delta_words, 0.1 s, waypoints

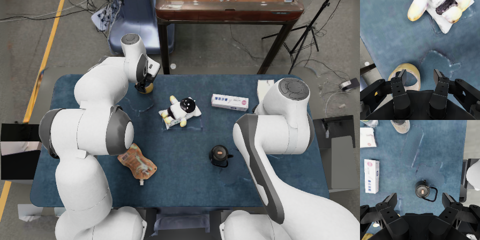R 262 790 270, 1 100 1, -2 1 -100, 85. L -177 997 595, 4 100 -1, -38 0 -93, 53. Camera 1112, -1 93 38, 100 1 0

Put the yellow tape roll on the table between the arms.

L left 27 down 4 away 11 tipaway 1 cw 6 tipleft 1 close 4
